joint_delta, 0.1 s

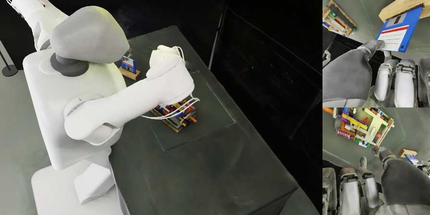R joints 132 -15 -43 105 -41 5 -39, 427 5 212, -7 -8 -99, -100 -5 8, 24, tips -48 -79 197, -45 -110 197, -27 -77 97, -8 -80 92, 11 -86 81. L joints 67 -99 -16 126 -82 -32 -26, 334 331 116, 33 -35 -87, 77 63 4, 4, tips -42 87 190, -44 98 189, -27 78 98, -5 79 94, 13 85 84. Camera -59 -776 1223, 29 53 -80, 89 -46 1

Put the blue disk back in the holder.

R500500500500500500500503t500499500i500500500r500500500 L497506496494499494502496t500500500i500500500
